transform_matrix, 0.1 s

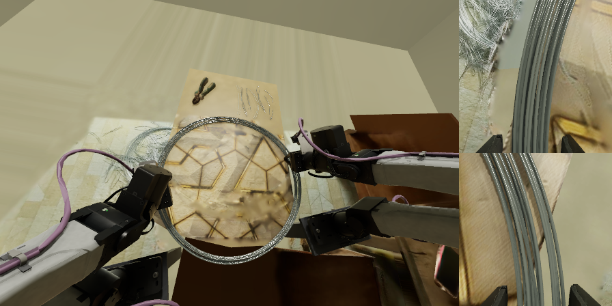R 246 -257 14, 51 5 -86, 8 -100 -1, 35. L 212 226 15, 52 4 -85, 7 -100 0, 33. Camera 60 79 504, 44 -19 -88, -21 -97 11
right matrix: 0.854 0.076 0.514 0.246 0.059 -0.997 0.050 -0.257 0.517 -0.013 -0.856 0.014; gripper: 0.035
left matrix: 0.851 0.074 0.519 0.212 0.063 -0.997 0.039 0.226 0.521 0.000 -0.854 0.015; gripper: 0.033

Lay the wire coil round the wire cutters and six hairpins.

right matrix: 0.859 0.087 0.505 0.243 0.073 -0.996 0.047 -0.259 0.507 -0.004 -0.862 0.012; gripper: 0.000
left matrix: 0.856 0.073 0.512 0.208 0.060 -0.997 0.042 0.230 0.514 -0.005 -0.858 0.013; gripper: 0.000
